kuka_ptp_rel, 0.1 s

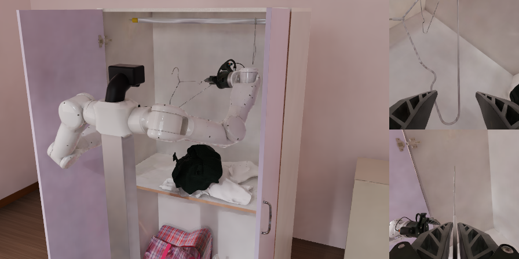R joints -22 -60 68 -65 36 48 70, 567 -89 619, 28 95 -13, 93 -30 -19, 6. L joints 81 -55 -88 -96 5 -25 -28, 547 184 425, 73 -67 12, -32 -49 -81, 43. Camera -1102 -877 944, 85 44 -29, 46 -89 0

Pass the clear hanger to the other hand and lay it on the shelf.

R: PTP_REL {A1 0.05, A2 -0.01, A3 -0.04, A4 0.01, A5 -0.04, A6 0.11, A7 -0.05}
R: GRIP(0.0)
L: PTP_REL {A1 -1.58, A2 -0.79, A3 1.26, A4 1.14, A5 0.95, A6 0.87, A7 0.26}
L: GRIP(42.7)
